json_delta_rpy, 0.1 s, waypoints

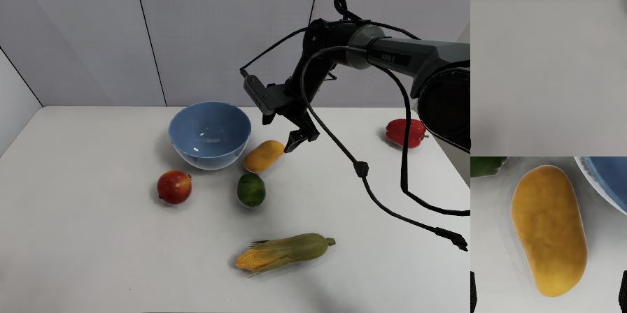R 432 -119 108, -1 24 -97, 87 47 11, 85. L 98 329 227, 76 10 -64, 13 -99 -1, 100. Camera 10 -22 521, 65 0 -76, 1 -100 0

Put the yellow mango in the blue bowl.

{"right": {"position": {"x": 0.9, "y": 8.5, "z": -50.0}, "rotation": {"roll": -0.1, "pitch": 0.1, "yaw": 0.1}, "grip": 0.84}}
